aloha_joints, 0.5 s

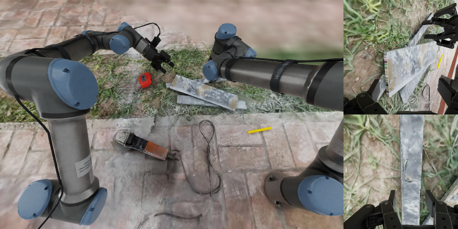R joints -56 -122 -92 -56 90 117, 611 -217 28, -1 0 -100, -99 -11 1, 48. L joints -99 -136 -70 -86 38 25, 628 26 93, -35 -74 -57, -23 -52 82, 88. Camera 60 6 743, 40 2 -92, -1 -100 -2
[-1.730, -2.382, -1.214, -1.493, 0.668, 0.436, 1.00, -0.977, -2.133, -1.609, -0.972, 1.572, 2.044, 0.55]

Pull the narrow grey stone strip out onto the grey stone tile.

[-1.732, -2.395, -1.207, -1.483, 0.666, 0.430, 1.00, -0.977, -2.142, -1.612, -0.960, 1.572, 2.045, 0.55]
